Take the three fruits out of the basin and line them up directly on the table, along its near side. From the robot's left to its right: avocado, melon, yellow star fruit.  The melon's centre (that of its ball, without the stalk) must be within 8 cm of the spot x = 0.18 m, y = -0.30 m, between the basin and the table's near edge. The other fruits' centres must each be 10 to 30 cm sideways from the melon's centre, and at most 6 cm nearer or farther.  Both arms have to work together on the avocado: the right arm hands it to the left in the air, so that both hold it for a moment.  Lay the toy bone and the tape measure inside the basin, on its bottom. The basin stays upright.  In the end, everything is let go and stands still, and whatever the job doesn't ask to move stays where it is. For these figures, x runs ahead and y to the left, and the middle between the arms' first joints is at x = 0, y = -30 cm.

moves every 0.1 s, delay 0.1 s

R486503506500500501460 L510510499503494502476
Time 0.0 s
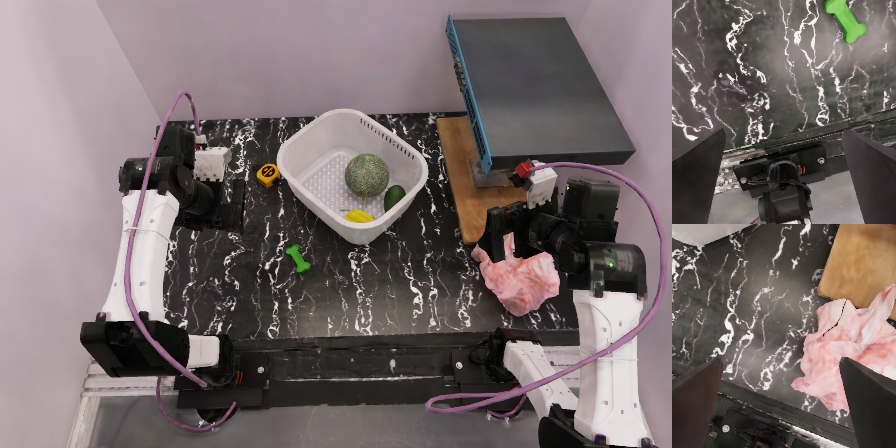C560 R572670346468565569592505539086 L436681354516592534598489482087

R473506512499501502460 L521520498505488504476
R452511522501501503460 L538533497510479506482
R442512534504506503469 L546535501517470506500
R439511546508511502473 L549537507522462505500
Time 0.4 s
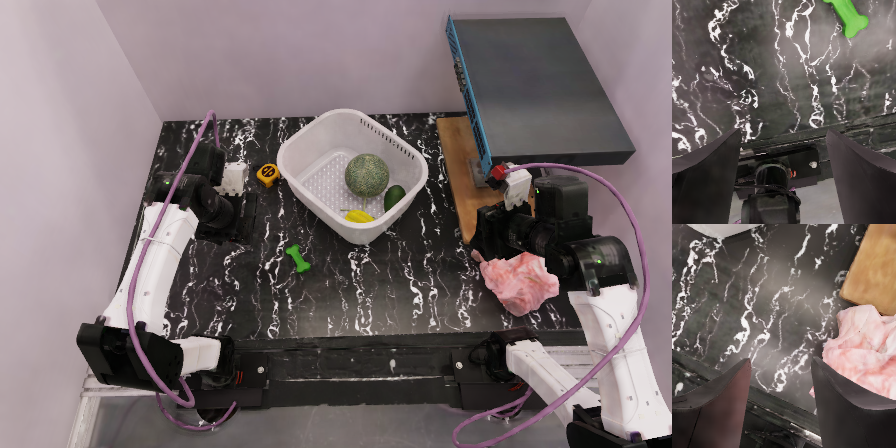C560 R561675346462568563589507546038 L444691349510594533599495486063

R439507555511516502485 L549537514526457503500
R445502567508524503500 L550539519528456501500
R448500573504529505500 L551541520529458499500
R452499576500532506500 L538543526526465497500
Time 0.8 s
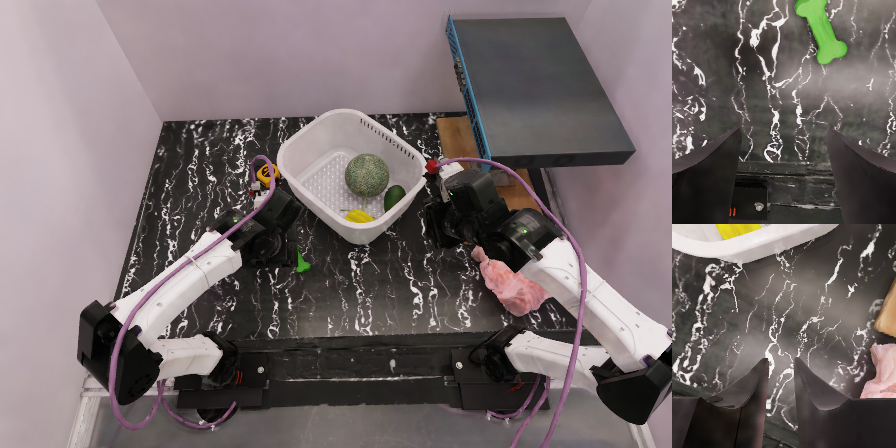C560 R541685358470573562591503541018 L462706345491588546599505510063

R451496575499533508500 L525542531523472495500
R453507567499530507500 L510530533519479494500
R456521558498528504500 L504520532516486494500
R462536548499525501500 L503507525513492495500
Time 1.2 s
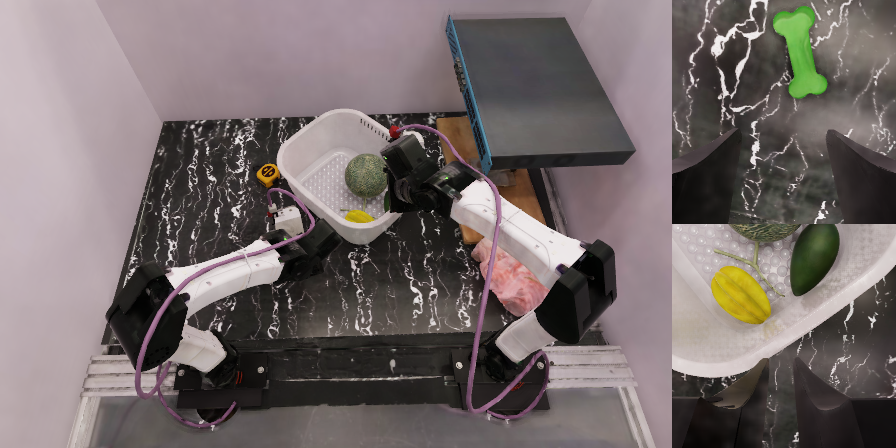C560 R525691379487577562599506514018 L470721349480581554595503531063

R465543543500522499500 L500500520510494497500
R475543537503518499500 L500496514508496499500
R481539535506514499500 L498496511506496500500
R489525529508510501500 L497497509505496501500
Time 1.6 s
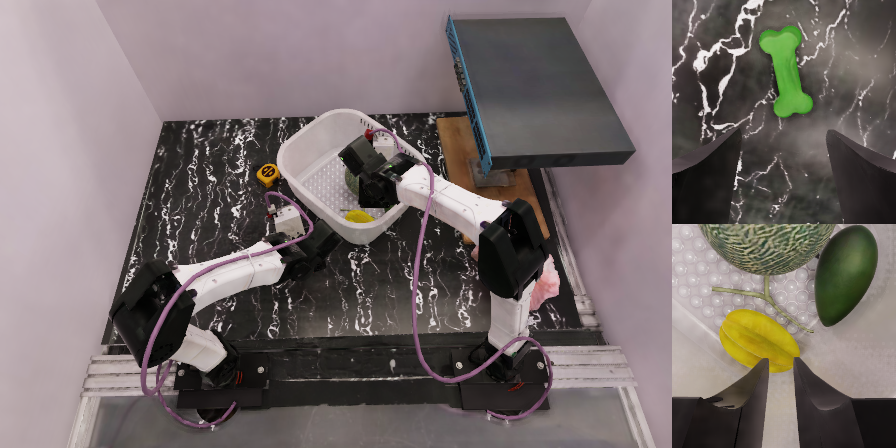C560 R515710390502582558600501496018 L471723352481579558594498533063

R491513526509506503500 L496498508504496501500
R493499521509504503500 L496498508504496501500
R496493516508503503500 L496497508504497501500
R499494510506503501500 L496497508504497501500
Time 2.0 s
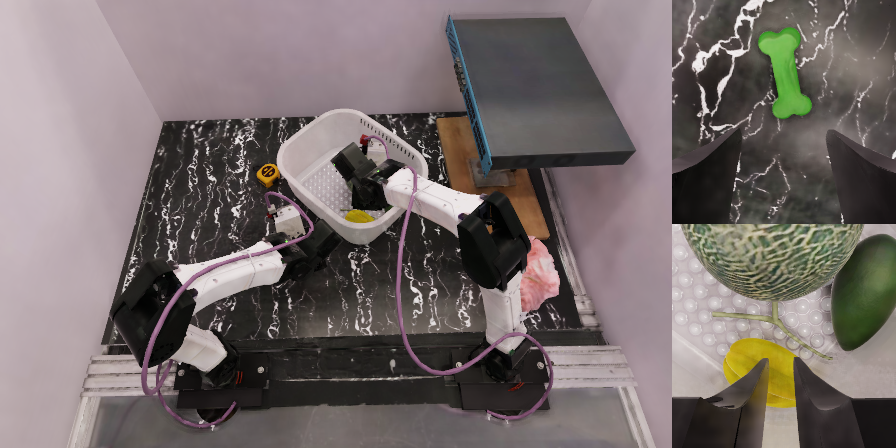C560 R512717394503580560600502492018 L471723353481579559594497534063

R500496508504503500500 L496497508504497501500
R501497507504503500500 L496497508504497501500
R502497507503502499500 L496497507504497501500
R502497506503502499500 L495497507504497501500
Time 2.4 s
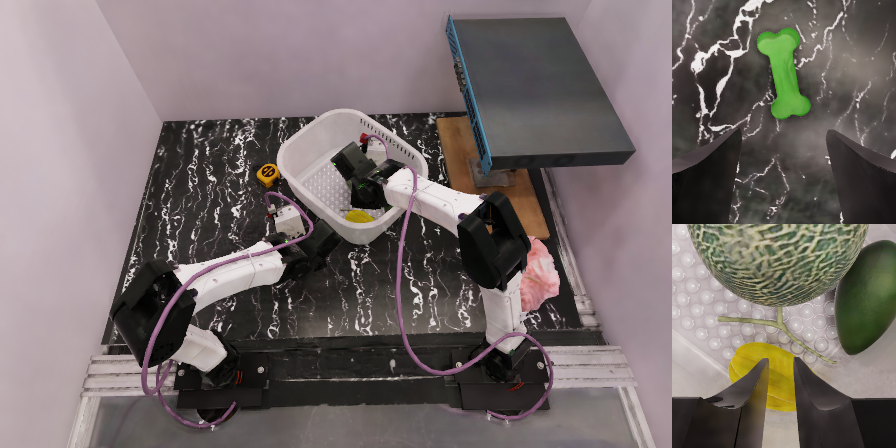C560 R512717395503579561600503491018 L471723353481579559594497534063

R501497506503502499500 L495497507504497501500
R501497506503502499500 L495497507504497501500
R501497506503502499500 L495497507504497501500
R502496506504502499500 L495497507504497502500
R501496506504502499500 L495498506503497501500
R501496506503502500500 L496498504502498501500
R501496505503502500500 L497499503
R501497505503502500500 L498499503
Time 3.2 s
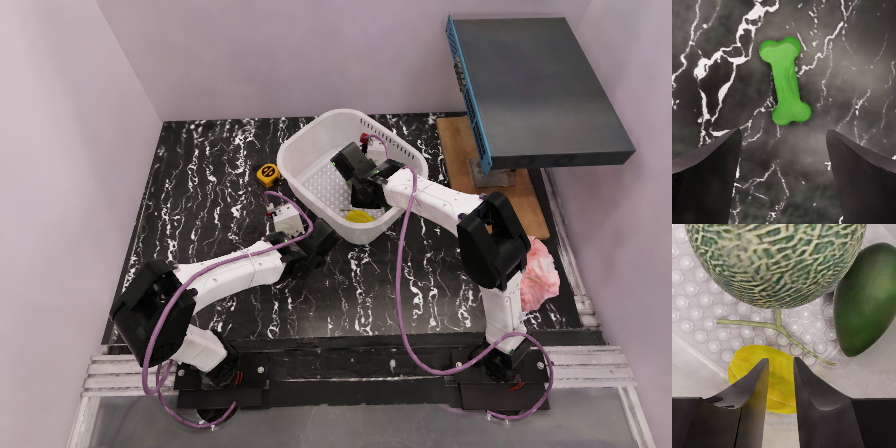C560 R512717395503579562600503491018 L471723354480577560594497535063

R500497504 L498499502
R501497505 L498499502
R501497505 L499499502
R501497504 L499499502
R501497504 L498499502
R501497504 L499499502
R502497505 L499499502
R501497504 L499499502
R501497504 L499499502
R501497504 L499499502
R501506508 L497506509
R500515512 L496513516
R499525514 L496520519
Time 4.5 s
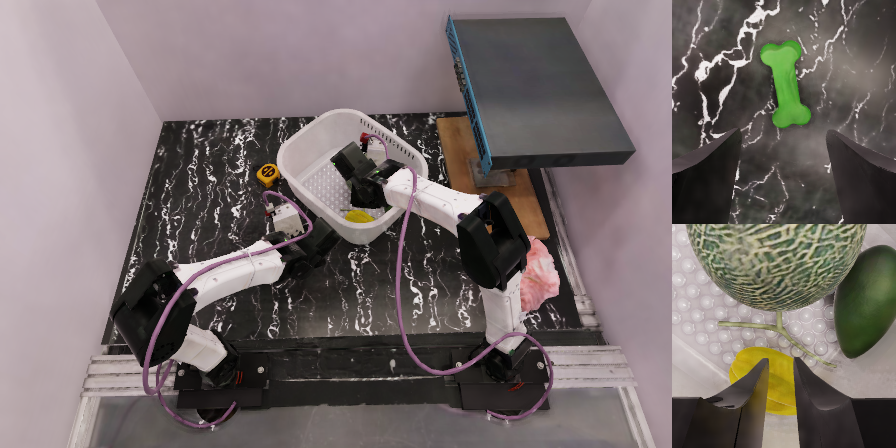C560 R512717396503578562599504491018 L470723355479577561593496537063

R500532514 L496524518
R502532514 L500522514501503500500
R503527515 L502519512501504500500
R502521515 L504516510501504499500
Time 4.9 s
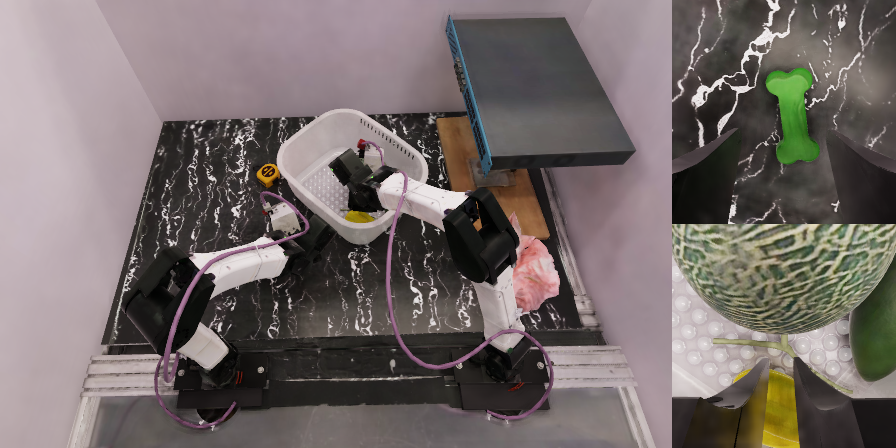C560 R511726399504578562599503489018 L467730360476576560592497540063

R502518513 L504514509500504499500
R502516511 L504509506500504499500
R502515509 L504506503499504499500
R502511506 L504503501499504499500
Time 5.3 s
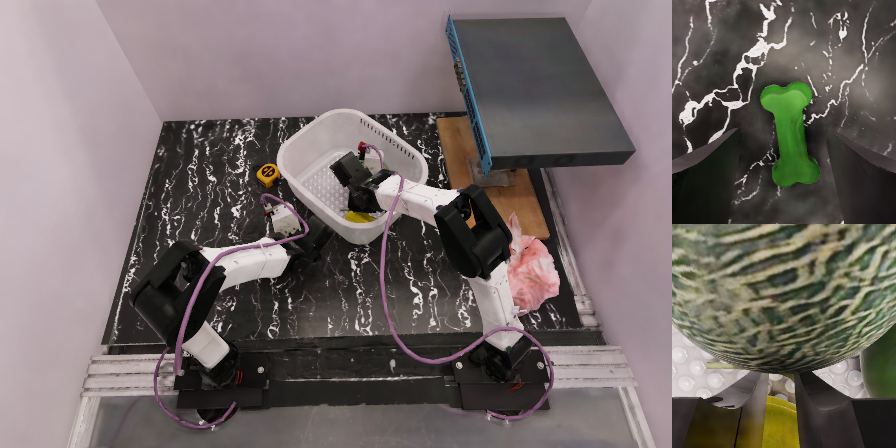C560 R511731402504577563599504488018 L467734363476575561592497539063

R502507504 L504503499498503499500
R502503502 L503503498498503500500
R502502501 L502503498497503500500
R503503501 L502503498497503500500
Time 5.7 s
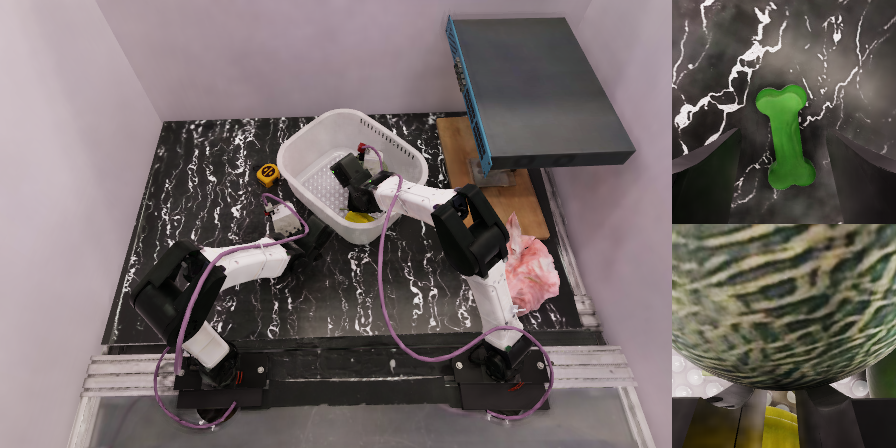C560 R511733403504577563599505488018 L468734363477575562592496539063

R503502501 L502503498497503500500
R503503501 L503503498497503500500
R503503501 L503503497497503500500
R503503501 L503503498498503500500
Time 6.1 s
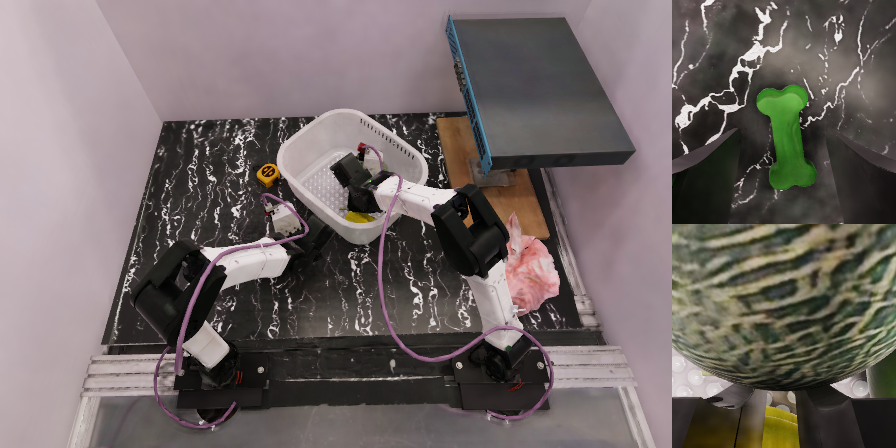C560 R511733403504577564599505488018 L468734363477575562592496539063

R503503501 L503501498498503499500
R503503501 L503501498498503499500
R503503501 L503501498498503499500
R503503500 L503501498
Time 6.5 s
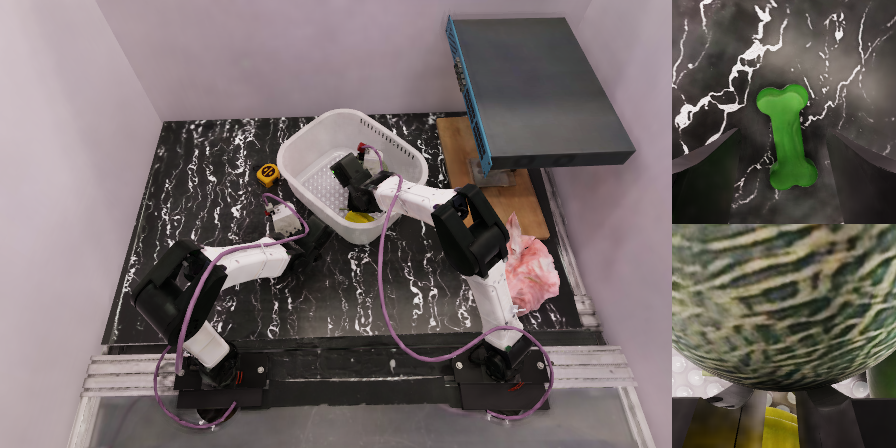C560 R511733403504577564599504489018 L468734363477575562592497538063

R503503500 L502501499
R502502500 L502501499
L502501499
L503501498
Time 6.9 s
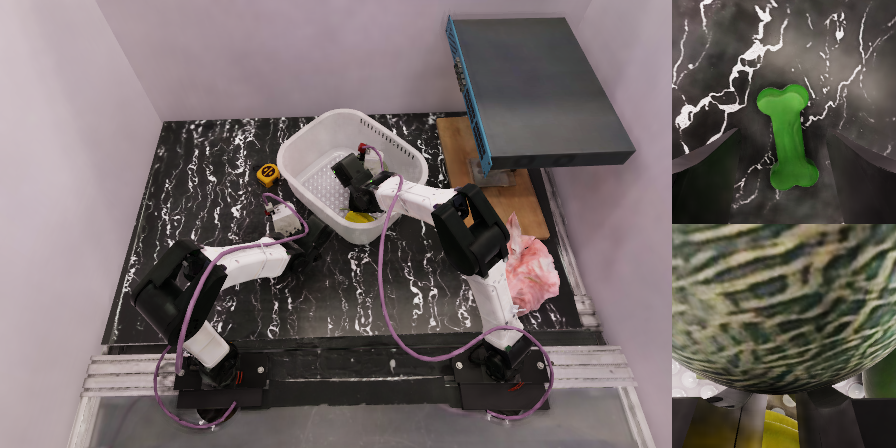C560 R511733404504577564599504489018 L467734363477576561592497538063

L503501498
L503501498
L502501499
L502500499
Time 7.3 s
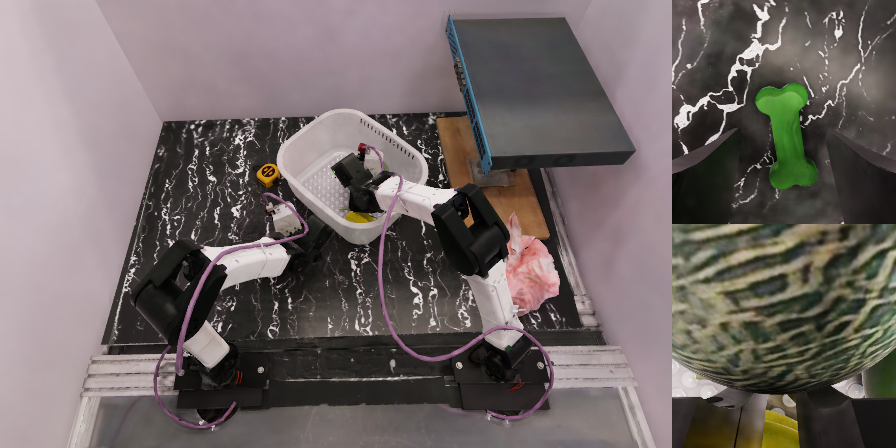C560 R512733404504577564599503489018 L468734363478576561593497537063

L502500499
L502500499
L502500499
L502500499
R499500499499499501483 L502500499500501500460
R499500499499499501483 L501500499500501500460
R499500499499500500490 L501500499500500500460
L500500499500500500463
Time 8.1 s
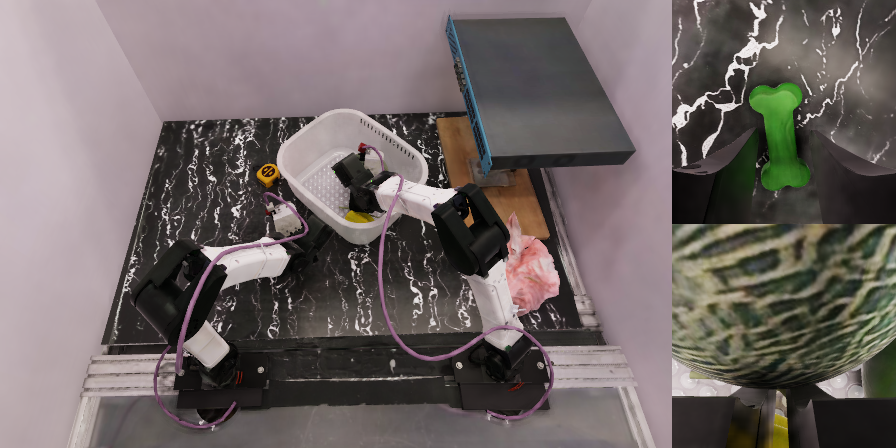C560 R512733404504577563599504490005 L468734363479576561593497537038

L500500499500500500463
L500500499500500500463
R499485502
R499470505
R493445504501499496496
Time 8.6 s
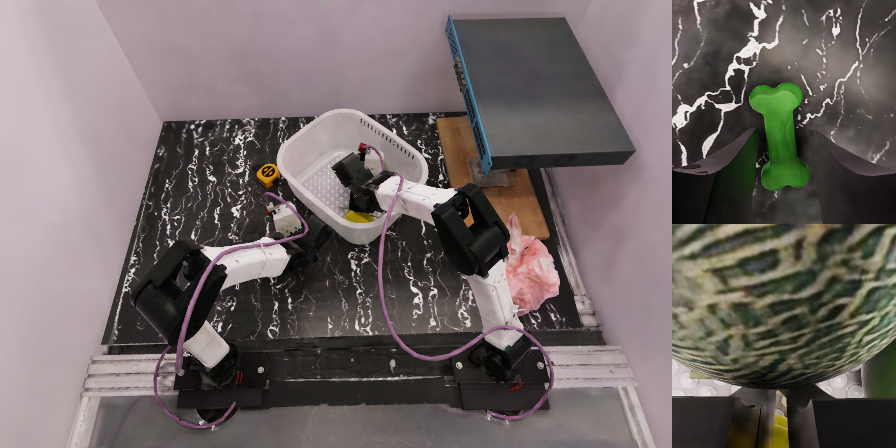C560 R512733404504578563599503490005 L468734363479576561593497537038

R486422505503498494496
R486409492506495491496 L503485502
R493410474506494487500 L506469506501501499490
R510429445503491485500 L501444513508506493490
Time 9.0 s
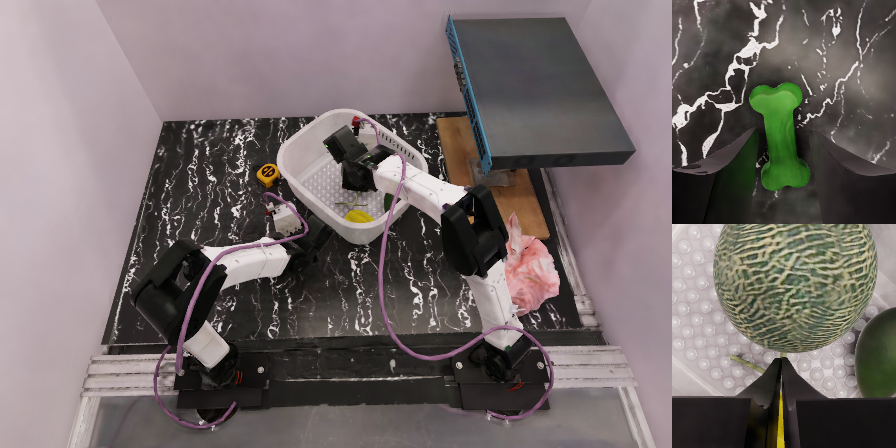C560 R506713408504574567600503491000 L468734363478577561593497537038

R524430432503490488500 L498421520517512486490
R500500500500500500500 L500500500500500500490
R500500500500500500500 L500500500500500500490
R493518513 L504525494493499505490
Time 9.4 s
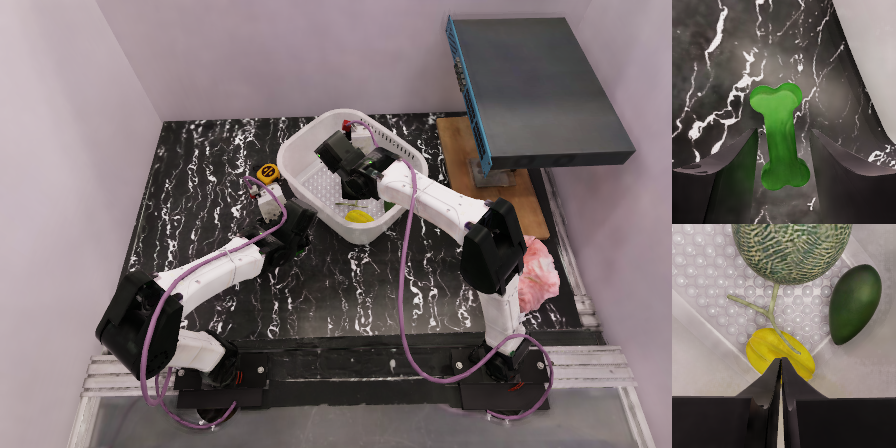C560 R506701395503574567600495500000 L467719367487571569593485533038

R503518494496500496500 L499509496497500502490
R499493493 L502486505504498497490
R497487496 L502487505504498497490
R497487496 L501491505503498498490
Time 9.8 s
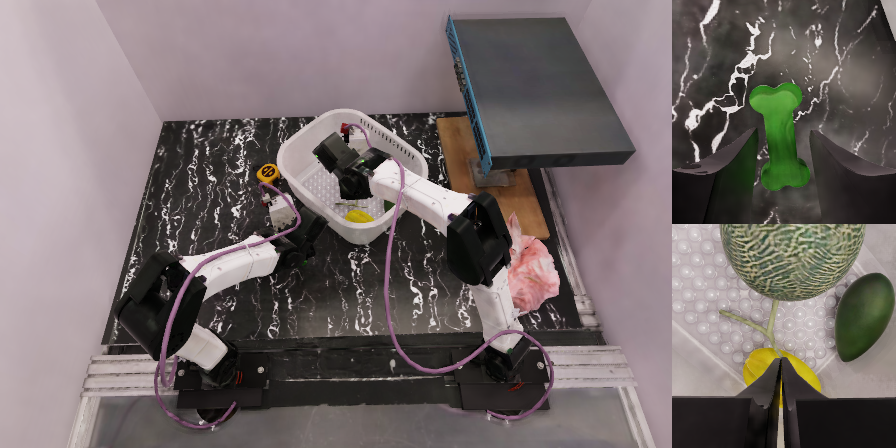C560 R507709398507576564600491499000 L468727364484576563594493532038

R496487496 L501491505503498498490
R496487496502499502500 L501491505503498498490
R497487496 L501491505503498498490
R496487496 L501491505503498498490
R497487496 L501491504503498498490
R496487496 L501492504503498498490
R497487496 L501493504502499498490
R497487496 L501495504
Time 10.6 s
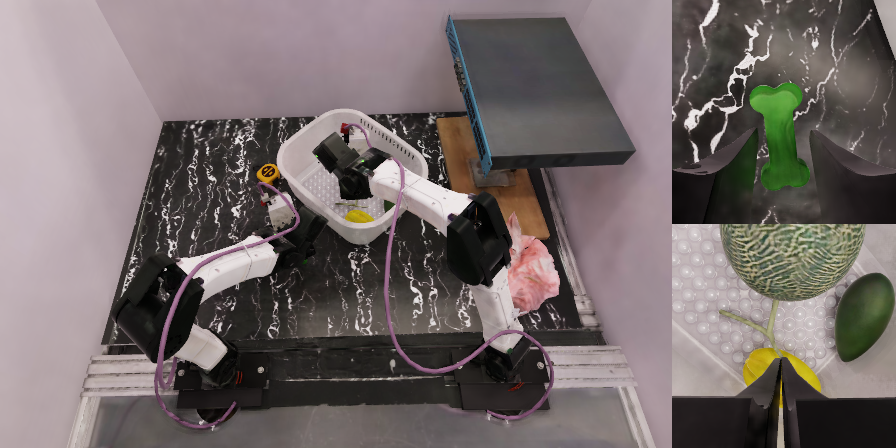C560 R507709398507576564600491499000 L468725364485575564594492532038

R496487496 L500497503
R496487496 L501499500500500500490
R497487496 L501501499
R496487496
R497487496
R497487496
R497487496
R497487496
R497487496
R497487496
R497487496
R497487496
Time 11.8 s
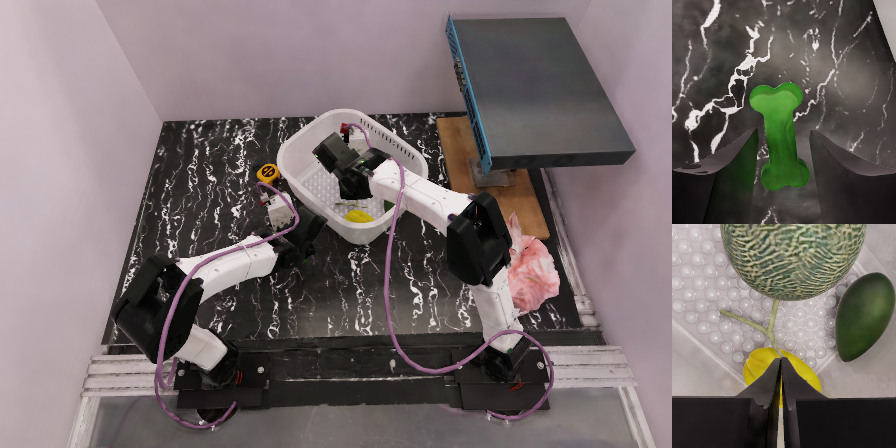C560 R507709398507576564600492499000 L468725364484575564594491533038

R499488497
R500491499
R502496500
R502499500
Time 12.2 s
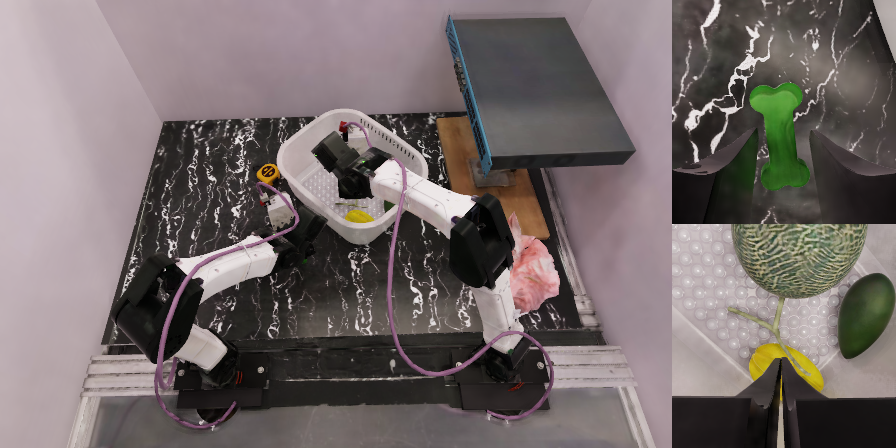C560 R506706397505575566600493500000 L468725364484575564594491533038

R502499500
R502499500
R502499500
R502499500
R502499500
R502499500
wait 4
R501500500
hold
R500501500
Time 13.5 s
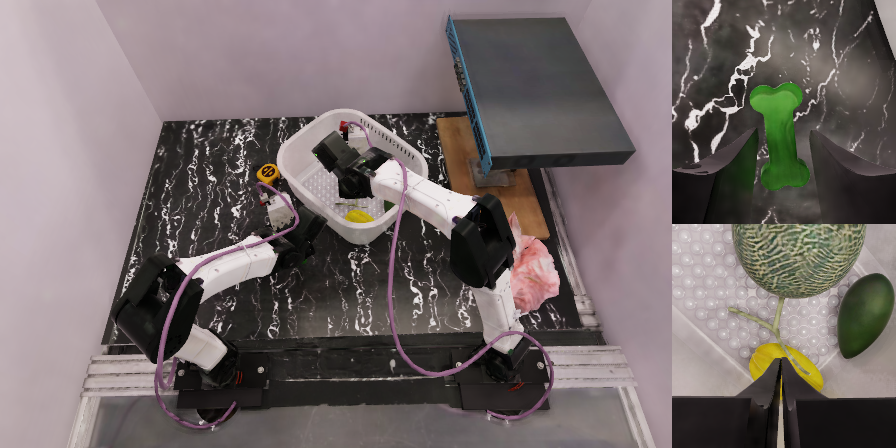C560 R506706397505575566600493500000 L468725364484575564594491533038

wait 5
R499515505496506500517
R497528510493513501517
R497543516490518503516
R499561519488520502500
R507563514489516500500
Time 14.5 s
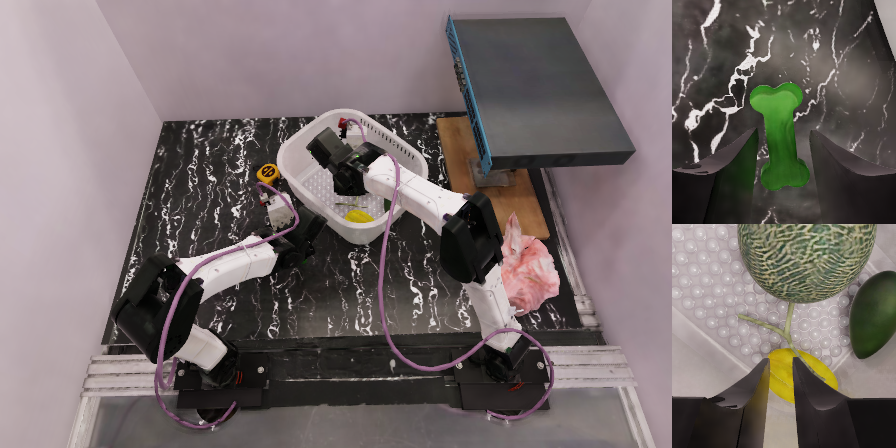C560 R503709399508577563600496491016 L468725364484575564594491533038

R510552512492511500500
R506535509496506501500
R501525509498503502500
R500529509
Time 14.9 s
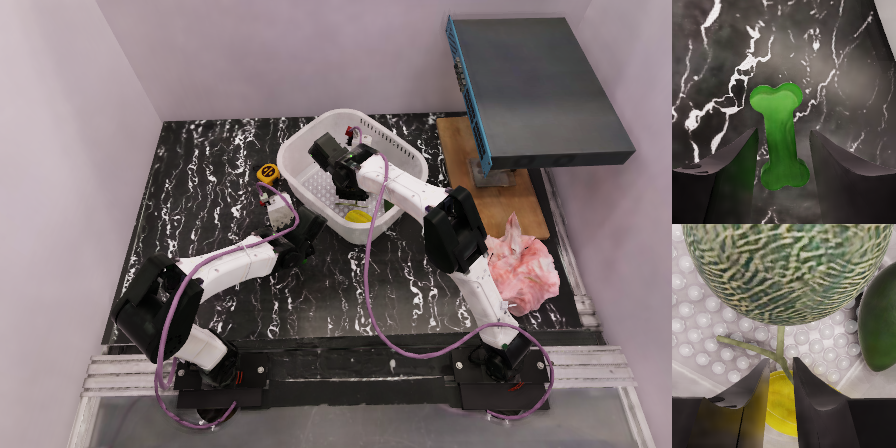C560 R506720403515581556598495481016 L468725364484575564594491533038

R500533510
R502537510
R502538509497501499500
R502533507497501499500
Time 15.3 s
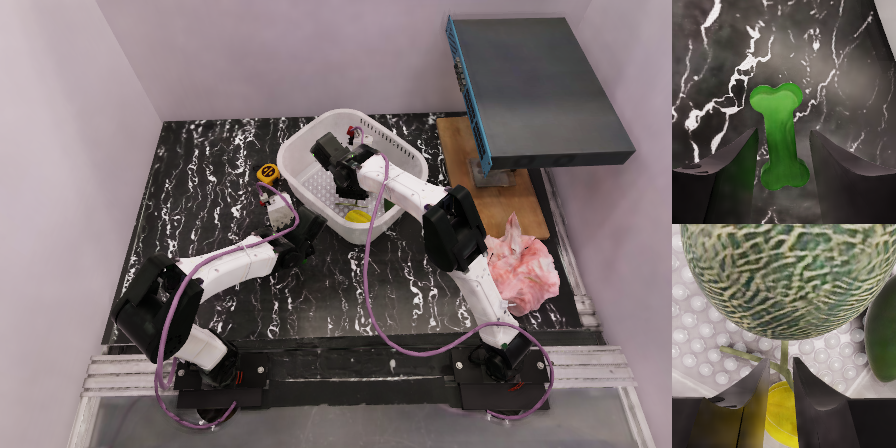C560 R506723405515581556598496480016 L468725364484575564594491533038

R501528505
R500524504
R500522503
R501522503
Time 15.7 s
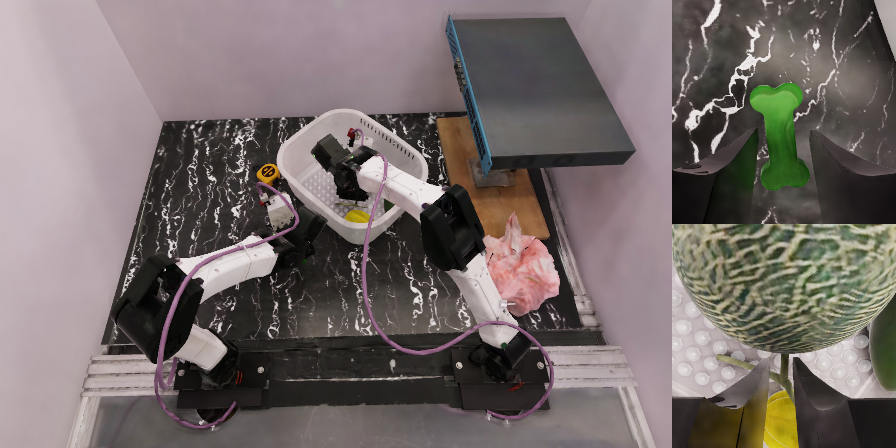C560 R506725405515581556598496479016 L468725364484575564594491533038

R501522502
R501522502
R501522502
R501522502
R501522502
R501522502
R501521502
R502516501
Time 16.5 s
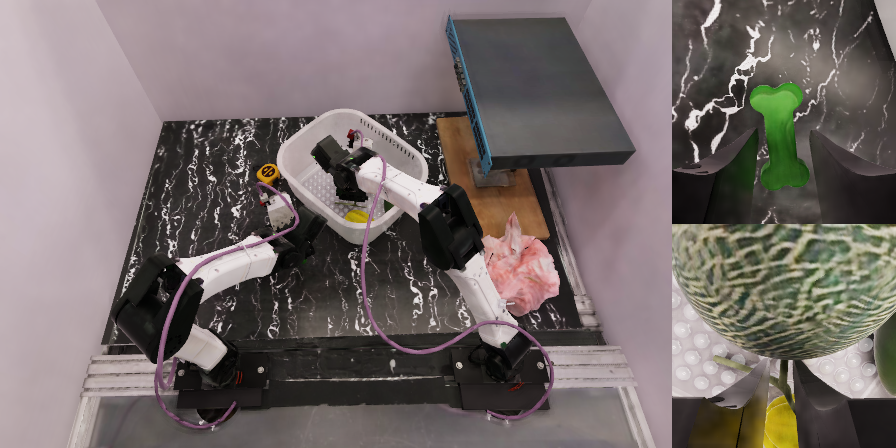C560 R506728406515582555598496479016 L468725364484575564594491533038

R501507501
hold
R499497501
R499497501
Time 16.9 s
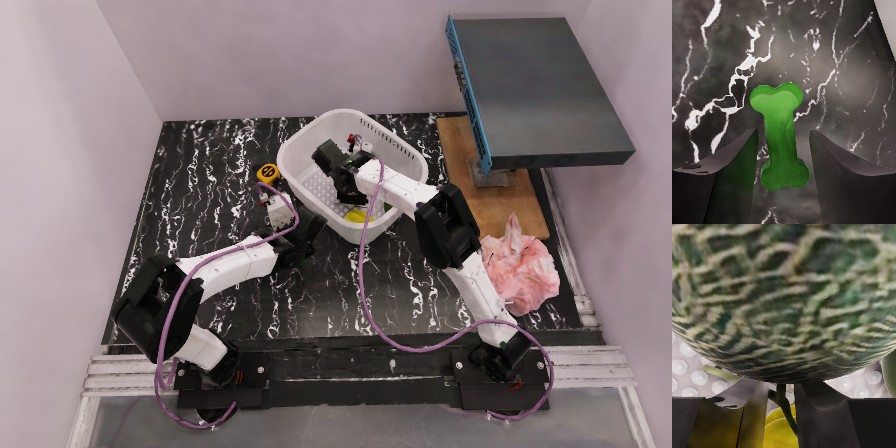C560 R507731406516583554598495479016 L468725364484575564594491533038

R499497501
R499497501
R499497501
R499497501
R499497501
R499497501
R499497501
R499497501
R499497501501499500483
R499497501501499500483
R499497501501500500490
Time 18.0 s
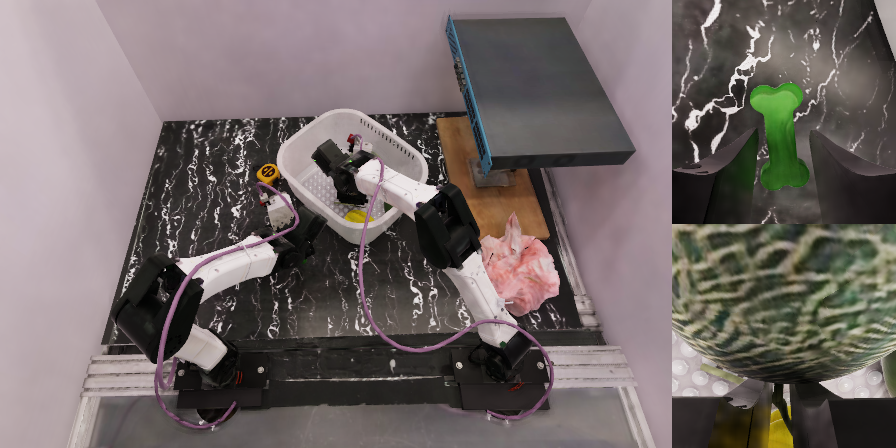C560 R507731406516583554598495479007 L468725364484575564594491533038

R500497500
R500497500
R500497500
R500482497
R501467493501499500496
R504447483502496502496
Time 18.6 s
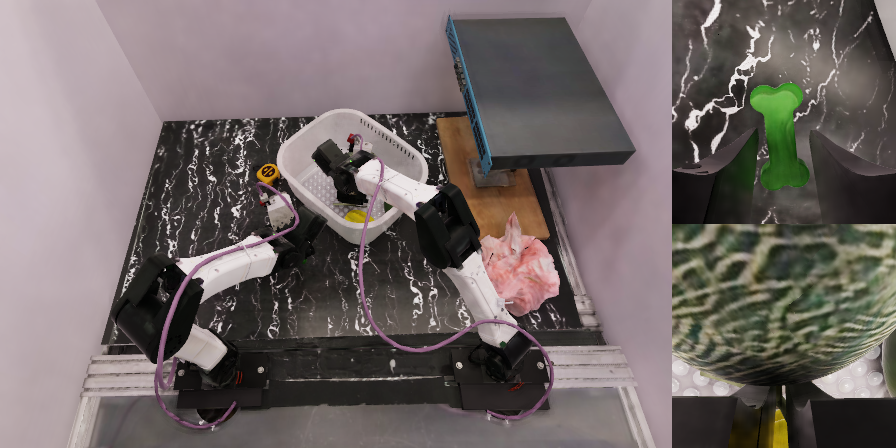C560 R507731406516583554598495479004 L468725364484575564594491533038

R508426475503494504496
R512409466506491507496
R512399462509488509496
R512406456511485510496 L503483504
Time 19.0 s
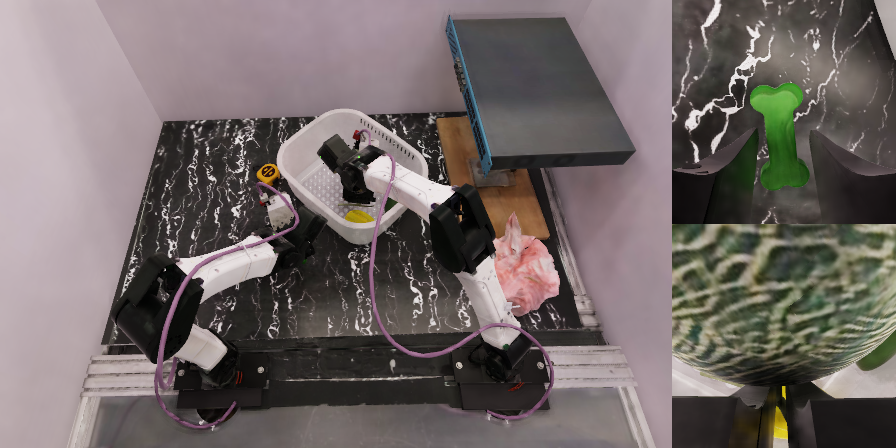C560 R510723401514584552598495482004 L468725364484575564594491533038

R510418452510483510496 L505467507501501499490
R507435445510482508496 L504441516510507494490
R504445442510481508496 L502420524519513487490
R501456436511482507496 L503411532522518487490
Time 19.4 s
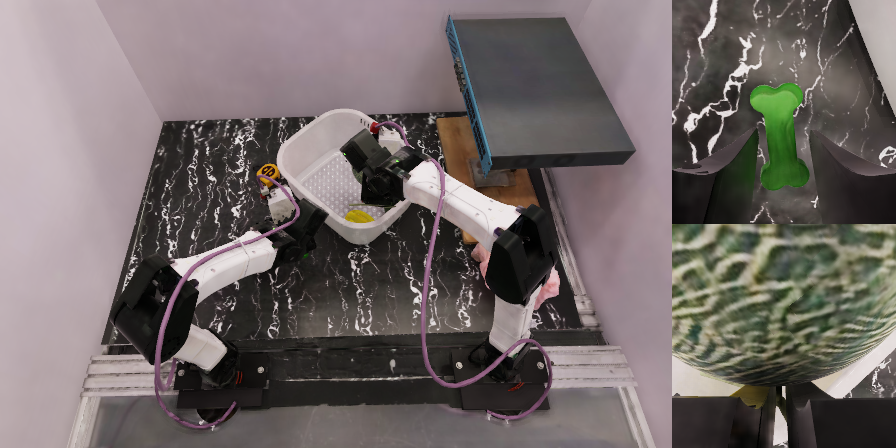C560 R517698384499581559600504496004 L469718367487573567594488531038

R499464433511483507496 L510408541522522488490
R498473432511486507496 L530426551508526497490
R499482432510489506496 L546438559496528504490
R499492434510494505496 L555464565487529509490
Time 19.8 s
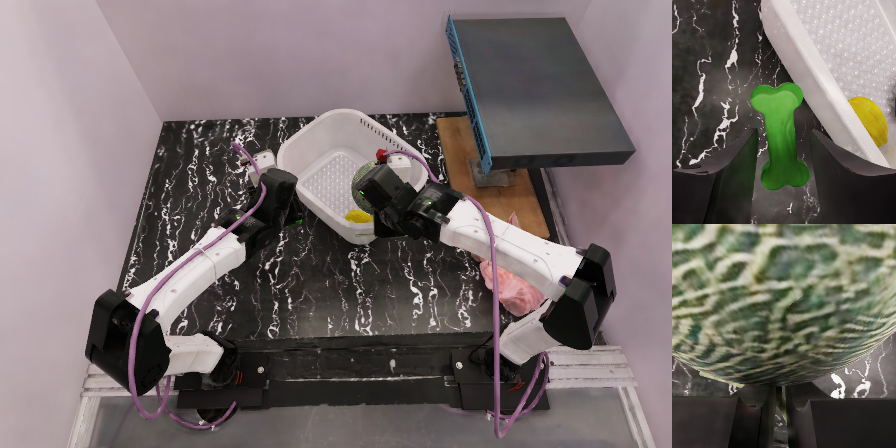C560 R519691360485577562599508515004 L469693380503560580595475515038

R500499436509497504496 L553494561479529513490
R498512441507498504496 L544527552478528514490
R498521445505498504496 L538543547480527513490
R492535459503496505496 L533552542486524511490
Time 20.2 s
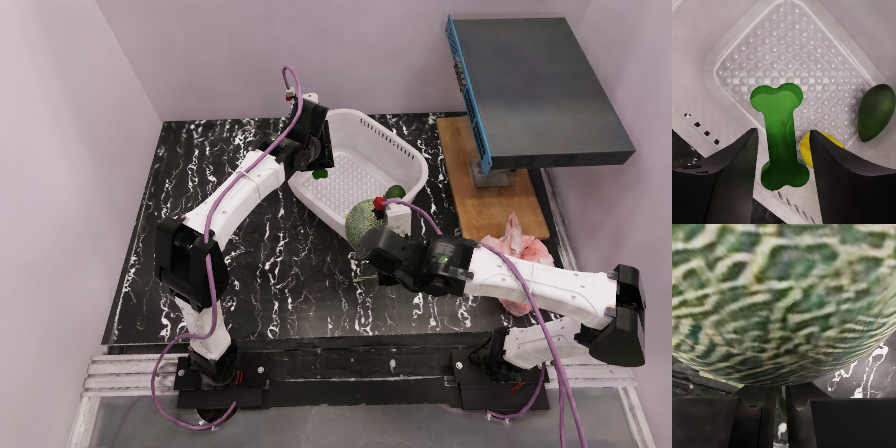C560 R517695337476574562596509527004 L486689405513571569599485497038

R483543470502494508496 L532552542492522508490
R472548488501491511496 L531551544498519505490
R462549497500488514496 L530551546502517503490
R458547504499487514496 L526550543505514501490
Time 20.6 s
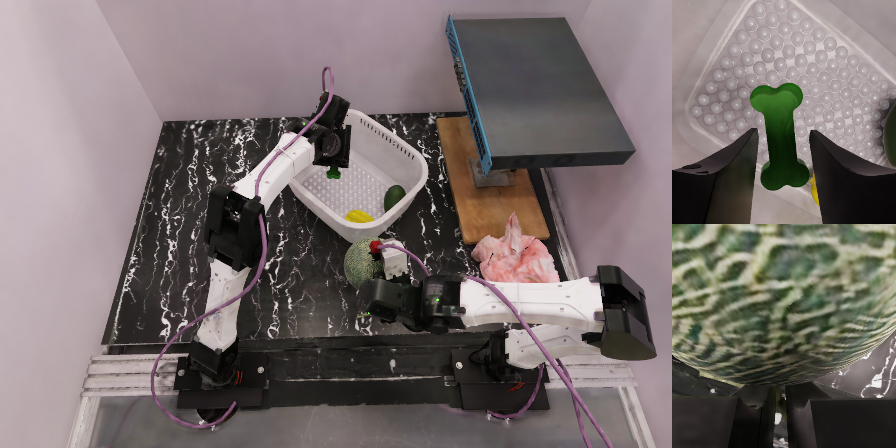C560 R517713327472576558593507535004 L494710418516580558598494481038

R457546507499487514496 L523546540507512499490
R464532511501490513496 L517533530507509497490
R468519511502493513496 L514520524508507495490
R472505510503495512496 L512506519508506494490
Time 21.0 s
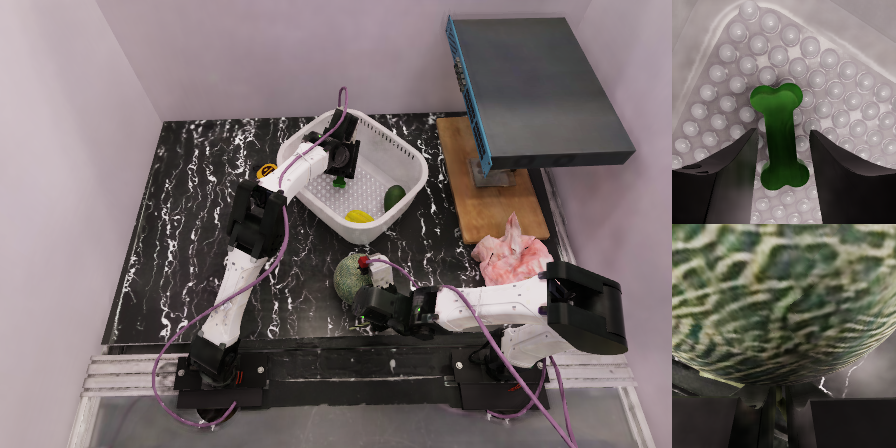C560 R513732327465578552590511542004 L498730425516581556597499474038

R476500509504496511496 L509502515507505494490
R484499506503497507496 L507500510504504496490
R489498504502497505496 L506499508503504496490
R492496502501498504496 L505498506502504497490
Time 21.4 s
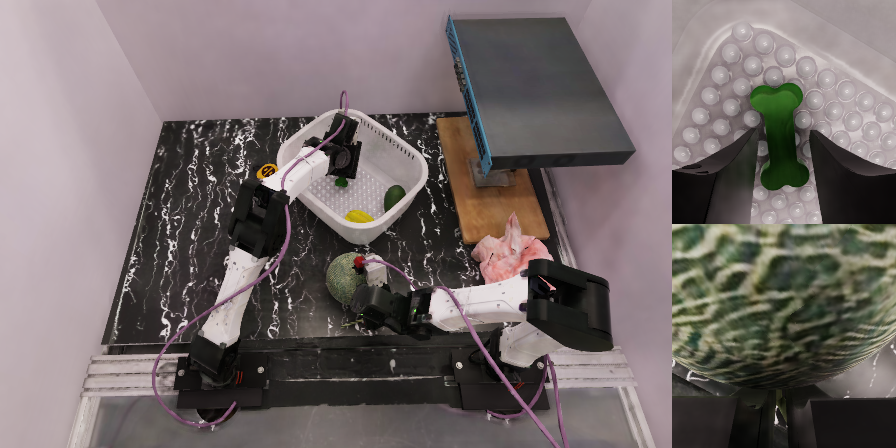C560 R508734329459575552588517545004 L500732428518578559596498473038

R494496502501498503496 L505498506502504497490
R494496501501499503496 L504499505501504497490
R495496501501499502496 L504499504501504497490
R495496501501499502496 L504499504501504497490
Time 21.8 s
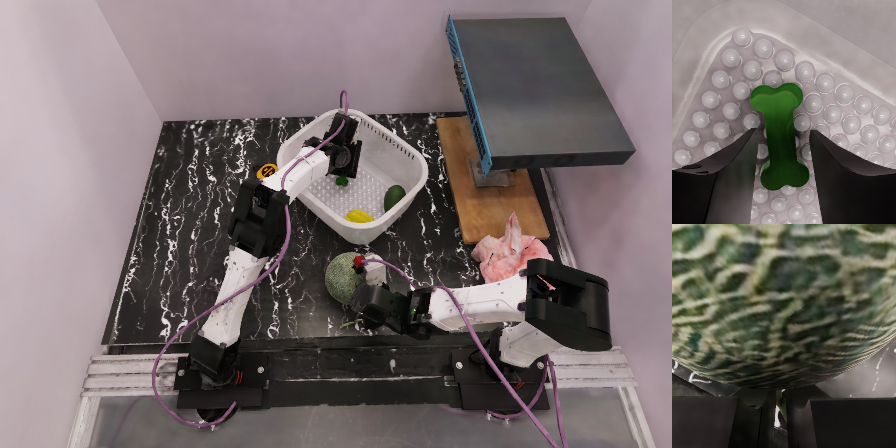C560 R508734329458574552587518545004 L500732429519578560596498473038

R495496501501499502496 L504499504501504497490
R495496501501499502496 L503500503501504497490
R495496501501499502496 L503500503501504497490
R495496501501499502496 L503500503500503498490
R495496501 L504497504501503497490
